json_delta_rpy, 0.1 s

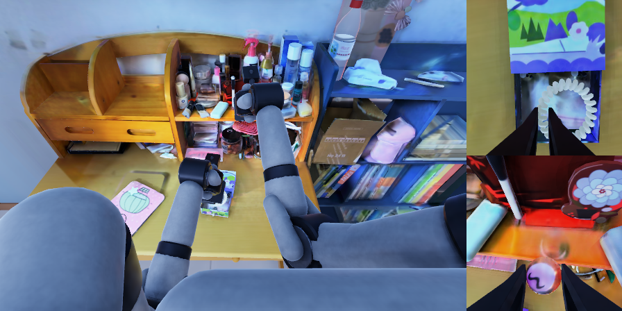R 663 15 259, 76 9 -64, 13 -99 0, 32. L 485 129 59, 38 -8 -92, -19 -98 1, 9. Base. Camera 63 62 670, 70 0 -71, 0 -100 0

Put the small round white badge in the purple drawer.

{"right": {"grip": 0.33}, "left": {"position": {"x": -0.5, "y": -0.6, "z": 2.8}, "rotation": {"roll": 0.0, "pitch": -0.1, "yaw": -0.6}, "grip": 0.08}}
